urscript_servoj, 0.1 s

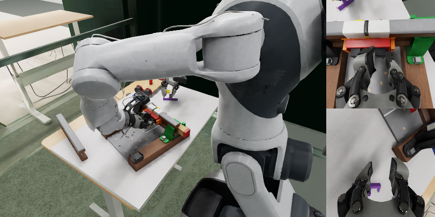R joints -11 -46 -18 -74 -102 -38 -39, 385 -143 76, -17 62 -77, 74 59 31, 36. L joints 2 -58 52 -73 52 -27 46, 328 96 94, -21 -83 -52, -97 26 -2, 20. Camera -114 660 698, 44 -67 -60, -83 -55 0
servoj([-0.1909, -0.8003, -0.3146, -1.2855, -1.7716, -0.6718, -0.6741]) # right
rq_move(178) # right
servoj([0.0346, -1.0183, 0.8991, -1.2714, 0.9147, -0.4696, 0.8025]) # left
rq_move(213) # left

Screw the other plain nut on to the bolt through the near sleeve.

servoj([-0.1255, -0.8413, -0.3755, -1.2278, -1.9225, -0.6414, -0.7673]) # right
rq_move(177) # right
rq_move(255) # left
